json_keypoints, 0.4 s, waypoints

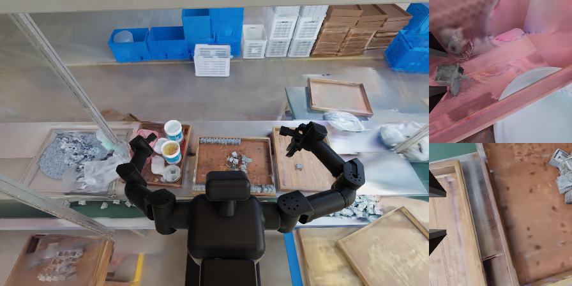R 443 -398 216, -7 22 -97, 95 -27 -13, 39. L 543 574 52, 28 29 -91, -58 -71 -41, 34. Camera -198 20 1274, 56 3 -83, 1 -100 -2
{"right": {"points": [450.5, -425.4, 333.0, 414.4, -390.4, 220.1, 470.7, -406.5, 212.5]}, "left": {"points": [508.6, 539.0, 161.7, 527.0, 554.6, 41.0, 558.6, 593.1, 63.1]}}

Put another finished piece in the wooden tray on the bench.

{"right": {"points": [450.5, -425.7, 332.9, 414.7, -390.8, 219.9, 470.2, -406.7, 212.5]}, "left": {"points": [511.8, 573.1, 319.7, 519.2, 585.7, 197.6, 564.0, 611.4, 215.1]}}
